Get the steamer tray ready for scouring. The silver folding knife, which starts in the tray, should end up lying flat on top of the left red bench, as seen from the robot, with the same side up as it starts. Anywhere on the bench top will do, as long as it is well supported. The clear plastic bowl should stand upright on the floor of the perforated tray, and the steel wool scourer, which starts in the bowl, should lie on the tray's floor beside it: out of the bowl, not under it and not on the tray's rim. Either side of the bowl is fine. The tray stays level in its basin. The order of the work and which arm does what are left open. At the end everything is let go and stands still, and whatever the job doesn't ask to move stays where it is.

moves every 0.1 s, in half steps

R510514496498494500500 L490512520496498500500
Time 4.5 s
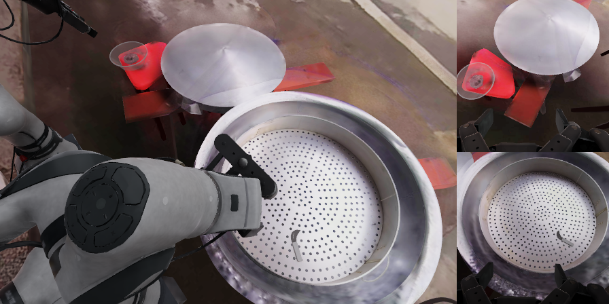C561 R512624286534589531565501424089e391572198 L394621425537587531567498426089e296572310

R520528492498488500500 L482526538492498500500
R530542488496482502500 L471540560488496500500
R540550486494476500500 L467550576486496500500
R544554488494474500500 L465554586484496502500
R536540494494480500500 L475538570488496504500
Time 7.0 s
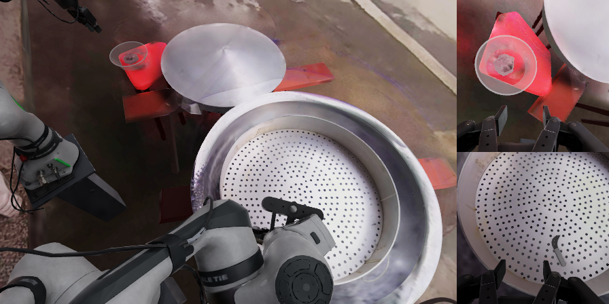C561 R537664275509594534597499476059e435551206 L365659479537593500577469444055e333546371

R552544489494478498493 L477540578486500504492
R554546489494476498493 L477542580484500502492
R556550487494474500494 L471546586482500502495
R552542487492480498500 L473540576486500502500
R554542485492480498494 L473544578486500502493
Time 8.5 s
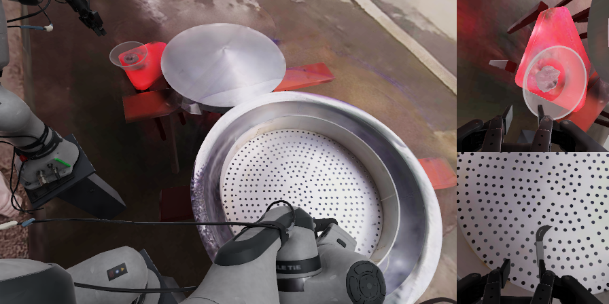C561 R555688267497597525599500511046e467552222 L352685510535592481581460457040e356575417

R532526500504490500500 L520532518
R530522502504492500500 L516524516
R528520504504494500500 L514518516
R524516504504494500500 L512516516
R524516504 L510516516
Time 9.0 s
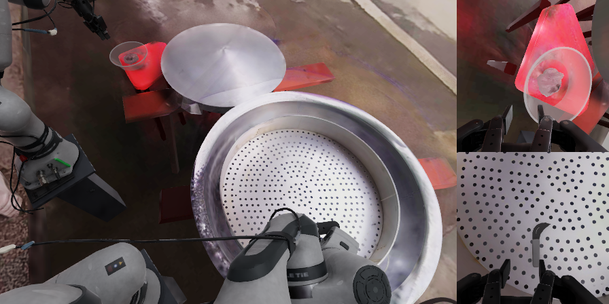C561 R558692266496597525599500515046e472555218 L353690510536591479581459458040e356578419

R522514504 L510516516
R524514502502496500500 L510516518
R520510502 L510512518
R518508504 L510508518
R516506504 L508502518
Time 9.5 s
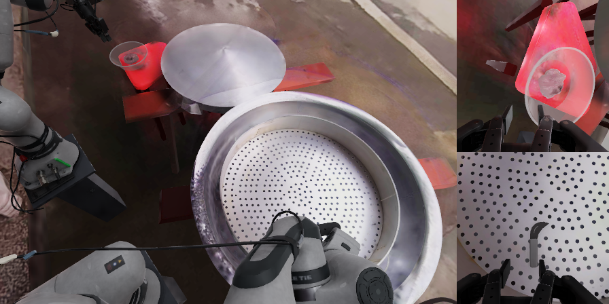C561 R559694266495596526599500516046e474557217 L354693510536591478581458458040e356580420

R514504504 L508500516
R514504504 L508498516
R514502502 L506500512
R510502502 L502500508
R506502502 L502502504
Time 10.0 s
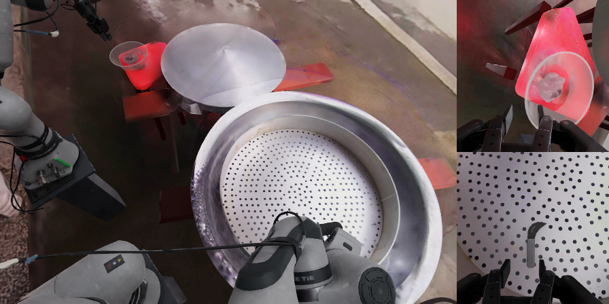C561 R561694266496596526599500517046e476558216 L354693512537591480580458457040e356580421

hold
hold
hold
hold
hold
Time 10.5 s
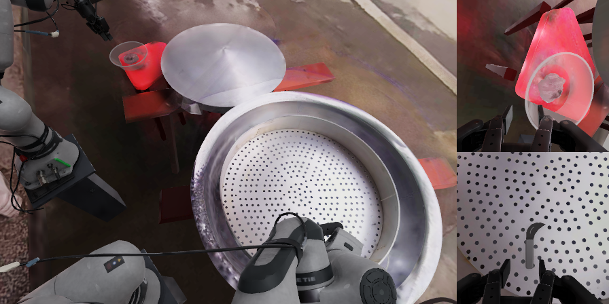C561 R561694267495596527599500517046e477559215 L355693513537591480580458457040e356581421

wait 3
R500524506 L508524494
R502546512 L516542490
R504560518 L522556486
R508548522 L516548484
R512544522504502496500 L514542482
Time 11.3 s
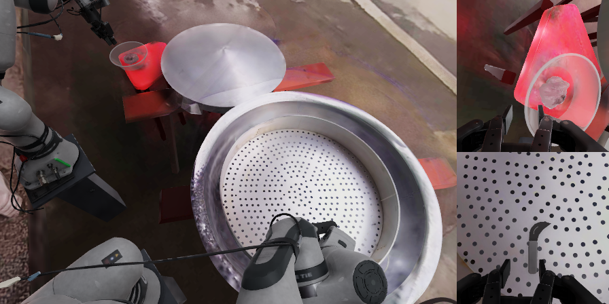C561 R560701268493597524598503517046e481561216 L357700512537591480580458457040e357583422

R514538518504502496500 L510534482
R516536516504502494500 L510528484
R516532518506502494500 L510526484
R514530516506502494500 L510522484
R514526516504502494500 L508520484
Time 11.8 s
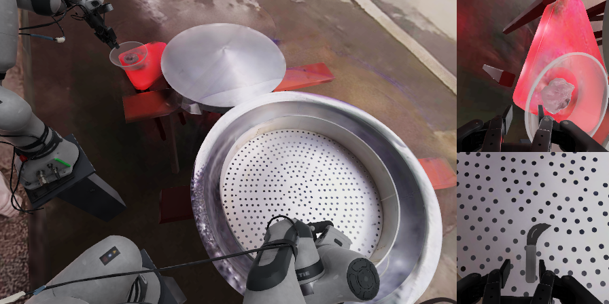C561 R560707269493597524598503517046e485564215 L359705511537591480580458457040e358585423

R514524514504502494500 L508518484
R514522516504502494500 L508518484
R514520514504502494500 L508518484
R514514512504502494500 L506512486
R514510510504502494500 L504508488
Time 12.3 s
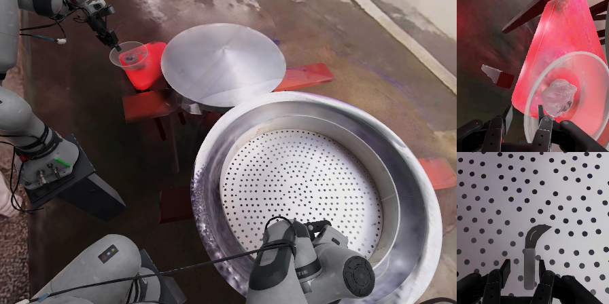C561 R560710270493597524598503517046e487566215 L360708511537591480580458457040e358585423

R514506508504502494500 L502504488
R512504508504502494500 L502502488
R512502508504502494500 L502502488
R512502508504502494500 L502502488
R508502506 L502500490
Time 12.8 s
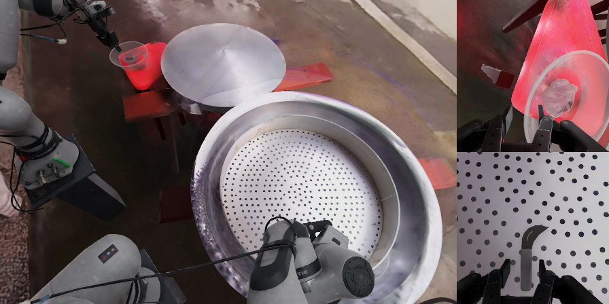C561 R561710271495597525599501517046e488567215 L360708510537591480580458457040e358586423

R504504504 L502498492
L500494494
L500492496
L498492498
L498492498
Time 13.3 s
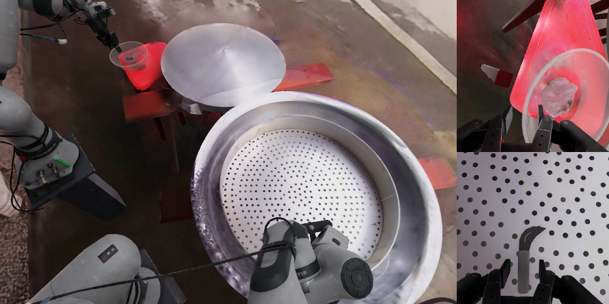C561 R562711271496596526599500516046e488567215 L360708509537591480580458457040e359585423

L500494498
L500498498
hold
hold
hold
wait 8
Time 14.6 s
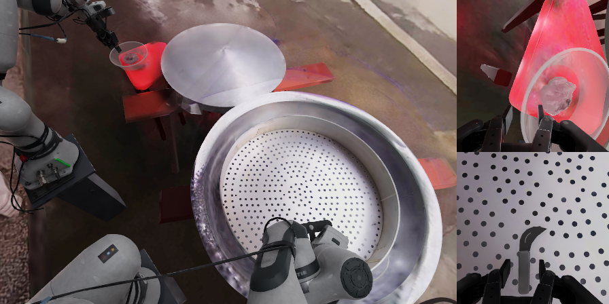C561 R562711271496596526599500516046e488567215 L360708509537591480580458457040e359584423

R500498498500498500460 L498502502500500502460
R500498498500498500460 L498502502500500502460
R500498498500498500460 L500502502500500502463
R498498498500500500466 L500502502500500502473
R498498498500500500476 L500502500500500502482
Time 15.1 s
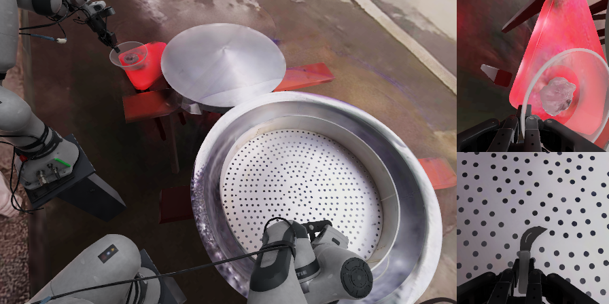C561 R562711271496596526599500516017e488567215 L361708509537591480580458457006e359584423

R498498498500500500483 L498502500500500500492
R498498500500500500483
R500498500500500500483 L496504500
L496504500
L496504500
L496504500
L496504500
L496504500
L496504500
L496504500
L496504500
L498504500
L498504500
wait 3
R498476502 L496480500
R496452504 L494458500
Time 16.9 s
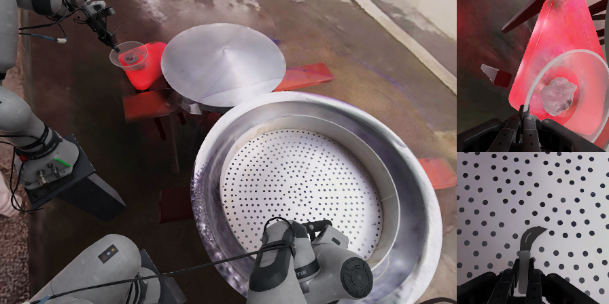C561 R562709272496596526599499516017e487566215 L360707509537591480580458457003e359584422

R488410510 L492430500
R476380514 L492404500
R454366527496502504490 L498382496
R436366537494504504490e381412565 L506368492
R424396543494504504490e389424573 L510376490
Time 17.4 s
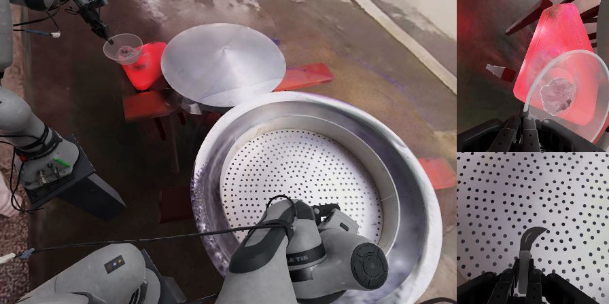C561 R558687279497596529599499514017e474556218 L357695511536591482581459457003e357579420

R420428543492504502490 L512388488496498498498
R422452539492506502490 L512400486494496498498
R444472525494504502490 L514424486494498498498
R448478527494504504490 L516426486494498498498
R450478539498508504490 L520424486494496498498
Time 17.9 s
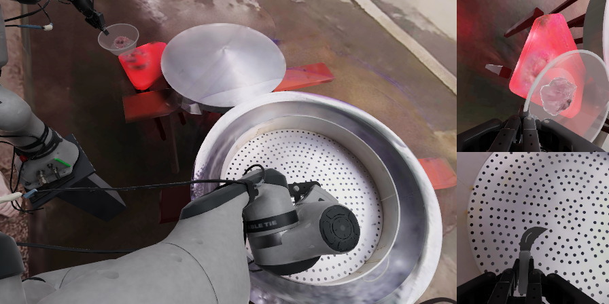C561 R545679287498597525599499512017e459548228 L356684511537591482581459459003e355574416

R443468557502510504490 L522416488496496498498
R457470550502508502490 L520424488
R457464554504508500490 L530424488496496498498
R453460559506508500490 L538426486496496498498
R445454569508508500490 L546424487494496498498
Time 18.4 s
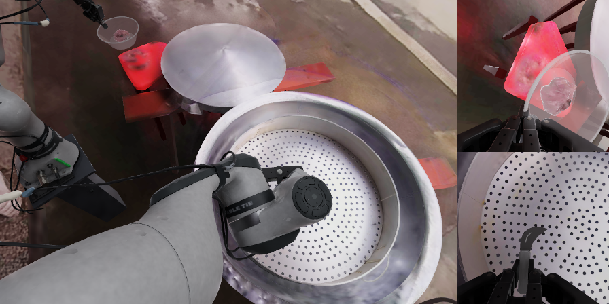C561 R535677296497597523600501509017e455547228 L359675511539591483582458461003e354570413

R457456558508508498490 L540434484
R457456560508508498490 L546438485496498500498
R455456562508508498490 L552444487496496500498
R447454569508510498490 L562446487496496498498
R459458558508508498490 L552452485
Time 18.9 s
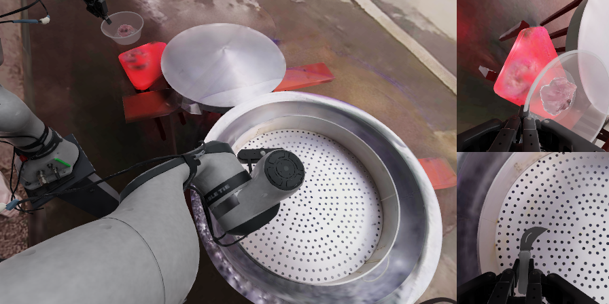C561 R524674307497597523600502505017e452547225 L366670511539590484583457464003e355568411

R457460560508508496490 L556454487496496498498
R455460562508508496490 L558454487496496498498
R449460569508510496490 L566452489498494498498
R461464560508508496490 L558456489
R459466562508508496490 L560456491498496496498
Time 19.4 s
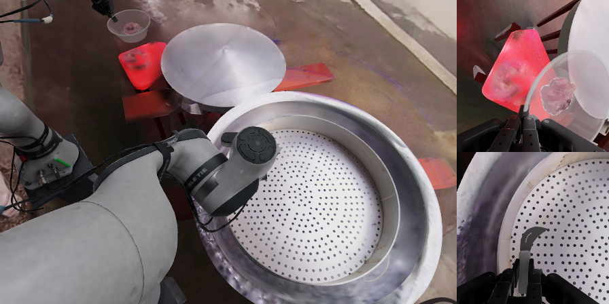C561 R514671317498597523600502502017e450546225 L374667510540590483584457466003e357567409

R455468566508508496490 L562456493500494496498
R447466575508510496490 L568456495500494496498
R457468566508508496490 L560458497500494496498
R455470568508508496490 L560458497500494496498
R453472571508508496490 L558458499502494496498
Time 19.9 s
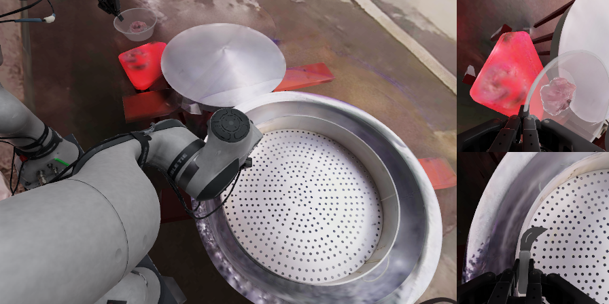C561 R504670327499597523600502498017e449546227 L382665510540590483584456468003e359566408

R447474579508510496490 L560456501502494496498
R459476568506508496490 L552458499502494496498
R457480572506508498490 L542462498502496496498
R457482576506508498490 L530466498500496496498
R449480585506510498490 L522468498500496494498
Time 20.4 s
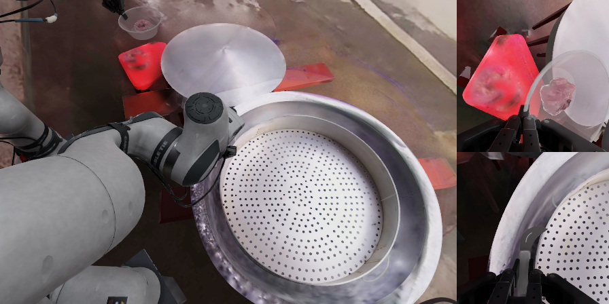C561 R493670336500597524600501495017e448545230 L387664510540590484585457469003e360566407

R461480576506508498490 L520468498500498494498
R459478580506510498490 L520468498
R459478586506510498490 L520468498
R451476595506512500490 L518470498
R461476584506510500490 L514478498
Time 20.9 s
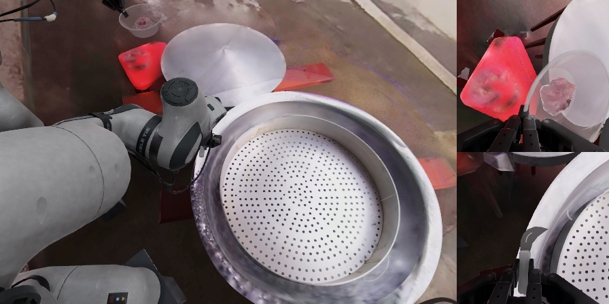C561 R483670346502597524600500492017e447545237 L389661510541590485585456470003e360565406

R459478588506510500490 L508488496
R457480590506510498490 L502496496
R447480597506510498490 L500502496
R457480586506510500490 L498504496
R455482588506510500490 L498504498
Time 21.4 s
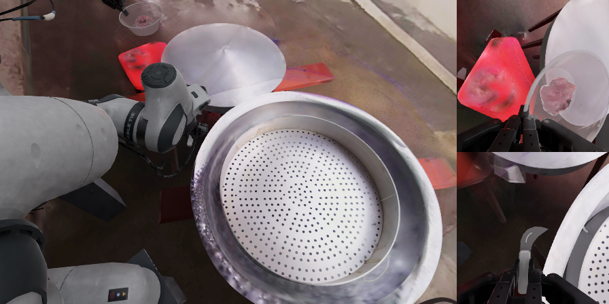C561 R473670356503597523599500489017e445544245 L390659509543589484584455470003e359565405

R455484592506510500490
R447484599506510500490
R455482588508508500490
R453486589508510500490
R451490591508510500490
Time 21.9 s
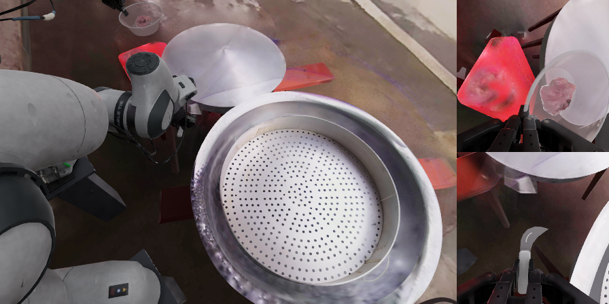C561 R463672366504597523599499485017e442545254 L390659509543589484584454470003e359565405

R443492599506512500490
R453490587506510500490
R449492591506510500490
R447496593506510502490
R441498601508510502490
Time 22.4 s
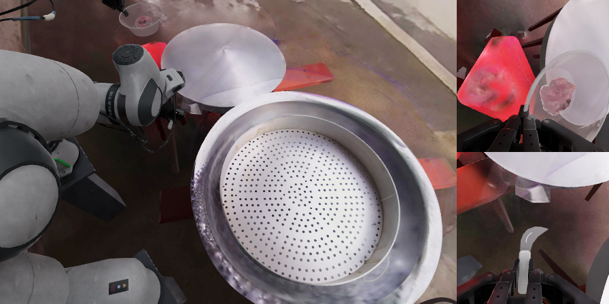C561 R453675376505597523598499481017e438548264 L390660509543589484584454470003e359565406

R451494589508508502490
R449496591508508500490
R447498593508510500490e485526560
R439500601508510500490e485530566
R453494589508508500490
